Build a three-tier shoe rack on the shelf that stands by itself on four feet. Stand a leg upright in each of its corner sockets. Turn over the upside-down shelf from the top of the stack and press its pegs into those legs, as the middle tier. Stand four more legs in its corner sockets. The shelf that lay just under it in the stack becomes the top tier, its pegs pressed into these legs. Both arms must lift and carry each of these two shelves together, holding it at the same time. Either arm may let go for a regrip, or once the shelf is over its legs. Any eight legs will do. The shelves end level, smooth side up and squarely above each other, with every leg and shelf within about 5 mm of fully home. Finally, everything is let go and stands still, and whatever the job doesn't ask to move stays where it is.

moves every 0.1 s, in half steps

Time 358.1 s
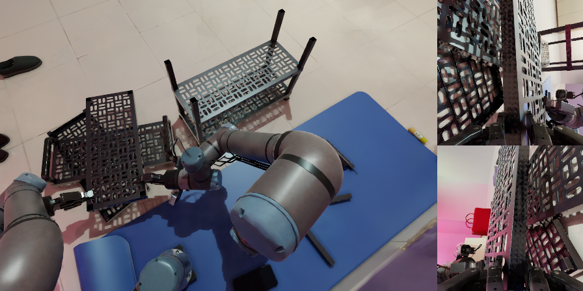C567 R420718305404528507528596506030 L378715288580546538545412514032

R486470489495504511490 L488462497499504494490
R486468489496506510490 L488462497499504494490
R484466488495506511490 L486460496497506493490
R485464486495506511490 L486456496497506493490
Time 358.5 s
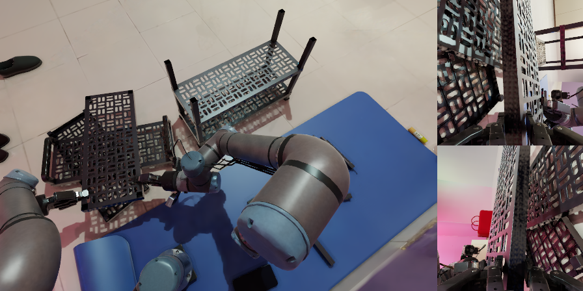C567 R418713303403523509524597503030 L376709288582545536543411514031

R485464486495506511490 L484456495497506493490
R486470489496504510490 L489462495499506494490
R486470489496504510490 L489462495499506494490
R486468489495506511490 L486462496499506494490
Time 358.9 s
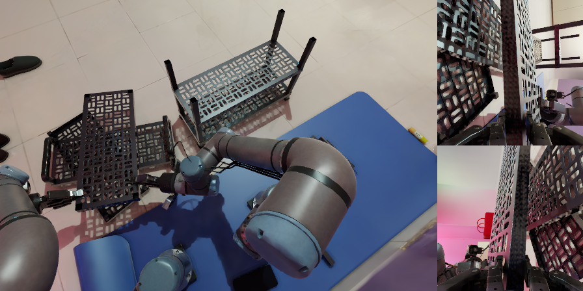C567 R416709302402520510520598500029 L374705288584543534541410513030

R484466488497506512490 L486460496499506494490
R484462488496506514490 L484458495499506494490
R482462487496506514490 L484456495499506494490
R485468490495506511490 L486462496499504494490
